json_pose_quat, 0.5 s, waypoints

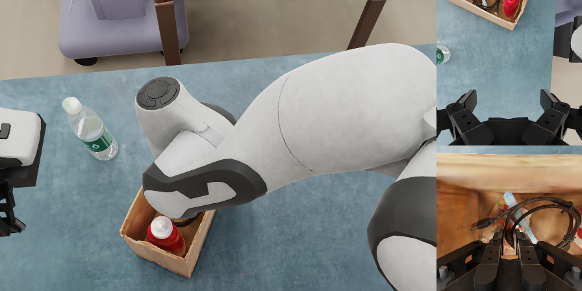R 424 88 75, -4 -7 -100, -91 42 0, 14. L 321 332 307, -3 1 -100, -100 1 3, 85. Camera 84 49 866, 48 -4 -88, -9 -100 0
{"right": {"position": [0.424, 0.088, 0.075], "rotation": [0.033, 0.540, -0.841, 0.018], "gripper": 0.014}, "left": {"position": [0.321, 0.332, 0.307], "rotation": [0.008, 0.705, -0.709, -0.016], "gripper": 0.085}}

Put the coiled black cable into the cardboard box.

{"right": {"position": [0.422, 0.088, 0.073], "rotation": [0.022, 0.540, -0.842, 0.015], "gripper": 0.028}}
